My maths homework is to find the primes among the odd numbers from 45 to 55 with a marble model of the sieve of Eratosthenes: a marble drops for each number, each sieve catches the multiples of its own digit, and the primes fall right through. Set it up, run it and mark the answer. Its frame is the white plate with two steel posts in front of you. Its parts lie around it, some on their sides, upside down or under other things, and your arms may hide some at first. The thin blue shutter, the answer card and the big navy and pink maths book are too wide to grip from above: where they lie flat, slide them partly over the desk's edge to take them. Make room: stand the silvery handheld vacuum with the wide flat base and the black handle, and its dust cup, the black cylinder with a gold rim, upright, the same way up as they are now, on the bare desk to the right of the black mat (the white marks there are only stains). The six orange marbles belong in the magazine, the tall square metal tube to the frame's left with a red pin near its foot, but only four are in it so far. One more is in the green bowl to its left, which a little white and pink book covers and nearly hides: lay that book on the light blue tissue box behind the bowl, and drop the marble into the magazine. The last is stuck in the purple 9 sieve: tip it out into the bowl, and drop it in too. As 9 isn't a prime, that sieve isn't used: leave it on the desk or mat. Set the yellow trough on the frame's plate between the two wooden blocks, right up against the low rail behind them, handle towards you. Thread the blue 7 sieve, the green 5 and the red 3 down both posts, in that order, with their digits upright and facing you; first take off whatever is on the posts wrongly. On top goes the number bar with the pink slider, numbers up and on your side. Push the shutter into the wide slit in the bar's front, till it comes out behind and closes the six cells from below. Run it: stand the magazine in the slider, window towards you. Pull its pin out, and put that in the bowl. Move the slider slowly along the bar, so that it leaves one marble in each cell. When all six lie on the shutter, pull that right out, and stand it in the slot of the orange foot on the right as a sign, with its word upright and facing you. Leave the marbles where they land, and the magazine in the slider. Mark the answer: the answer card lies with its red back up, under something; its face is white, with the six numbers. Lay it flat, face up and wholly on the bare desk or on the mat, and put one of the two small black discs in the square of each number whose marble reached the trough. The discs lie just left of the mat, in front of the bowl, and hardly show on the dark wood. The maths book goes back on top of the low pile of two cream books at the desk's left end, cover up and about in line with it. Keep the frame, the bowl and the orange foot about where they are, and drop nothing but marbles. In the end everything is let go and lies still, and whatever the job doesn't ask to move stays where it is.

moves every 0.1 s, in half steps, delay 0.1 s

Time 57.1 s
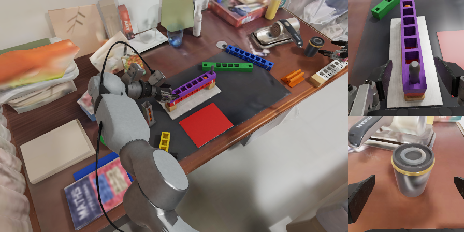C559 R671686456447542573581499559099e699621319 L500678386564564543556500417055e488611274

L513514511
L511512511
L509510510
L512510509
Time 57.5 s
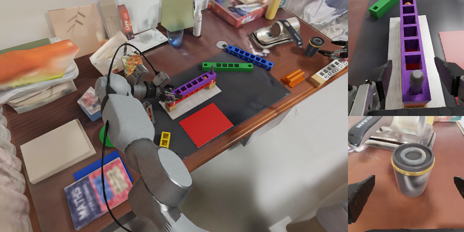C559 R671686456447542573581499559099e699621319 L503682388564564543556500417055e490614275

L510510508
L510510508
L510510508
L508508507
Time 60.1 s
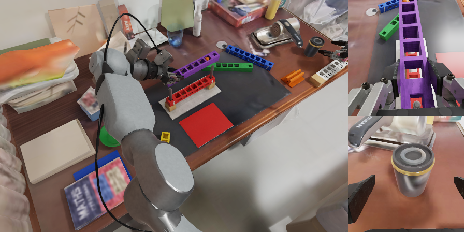C559 R671686456447542573581499559099e699621319 L504656390561565546556505417032e489601271

L456448459520502525490
L456462459517502522490e463446423
L459472461514502518490e469464436
L460474465513504516490
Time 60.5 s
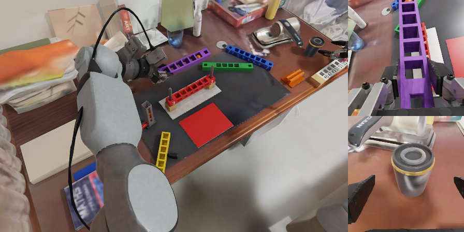C559 R671686456447542573581499559100e699621319 L493647384549567555553527419032e482587257

L453476460512504518490
L439480459514500520490
L461486472508500512490
L467492470507502509490
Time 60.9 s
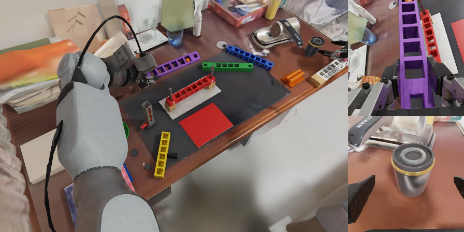C559 R671686456447542573581499559100e699621319 L483642377542568561548541422032e478582246

L454496465509502514490
L435490458511500517490
L462492470506500511490
L463496473506500511490
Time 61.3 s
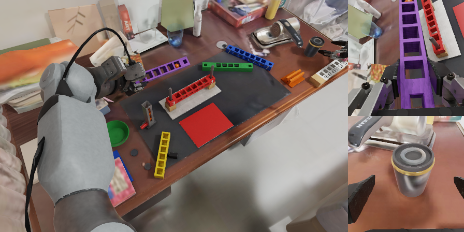C559 R671686456447542573581499559100e699621319 L474640371536568565543550424032e475579238

L452500464509502516490
L436498456509500516490
L461498472505500510490
L463500473506500511490
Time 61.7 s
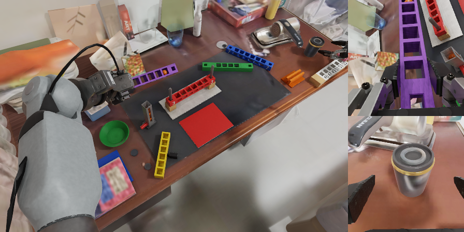C559 R671686456447542573581499559100e699621319 L464640365529567568537558427032e473579230

L453504467509502516490e484508457
L436506456509500516490
L465502474505500508490
L467502474505502510490
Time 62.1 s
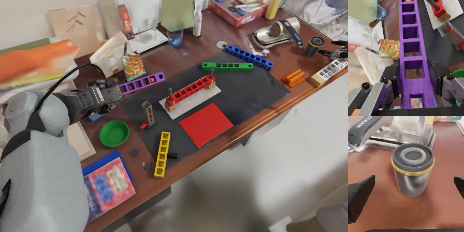C559 R671686456447542573581499559100e699621319 L454641358522567571530565430032e470580222

L453508467507502516490
L435512458508500518490
L462510470505500510490
L467512474505500510490
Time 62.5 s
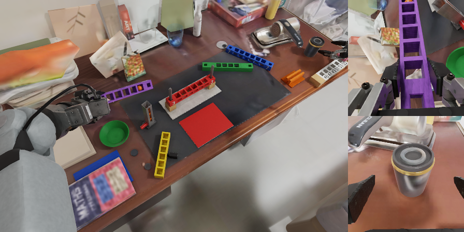C559 R671686456447542573581499559100e699621319 L444642352516566574523570433032e469581216

L455516467506502517490
L441522458507500520490e485528451
L465514474504500512490e488526465
L472516478506500511490
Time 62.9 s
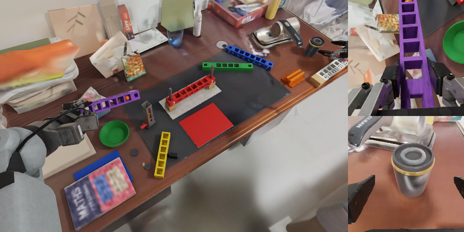C559 R671686456447542573581499559100e699621319 L434646346508564576514575435032e467584209

L463524475507502520490
L449538461505500521490
L473522477502500511490
L478526481505500515490
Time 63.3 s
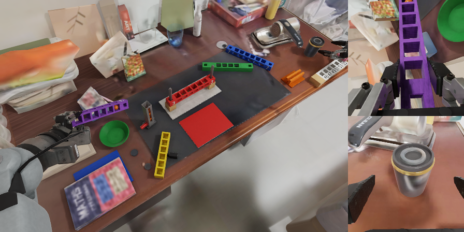C559 R671686456447542573581499559100e699621319 L425651340500562578504578438032e465588202

L470540478506502524490
L470554471503500520490
L481554478508500524490e492540460
L490552481510502530490e491544456
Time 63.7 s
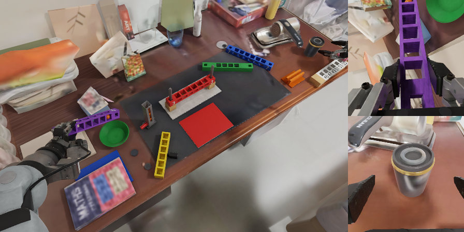C559 R671686456447542573581499559100e699621319 L417658336490558581491580441032e465592197

L505542487506502517490
L519522490509502514490
L521510489515500521490
L532516484517502522490
